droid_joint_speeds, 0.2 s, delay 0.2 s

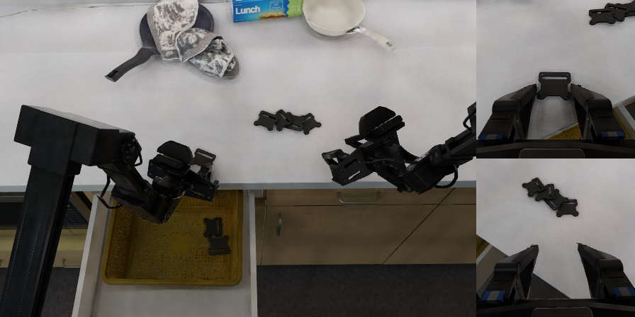R joints 5 41 34 -37 -39 10, 454 -186 67, 67 41 -62, 54 -84 1, 58. L joints -20 54 28 1 -53 3, 461 113 13, 80 -32 -51, -40 -92 -4, 48. Camera -15 15 845, 50 1 -87, -1 -100 -2

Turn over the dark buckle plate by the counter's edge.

[0.00, 0.00, 0.00, 0.00, 0.00, 0.00, 0.11, -0.05, -0.42, 0.25, -0.26, 0.19, 0.07, 0.52]
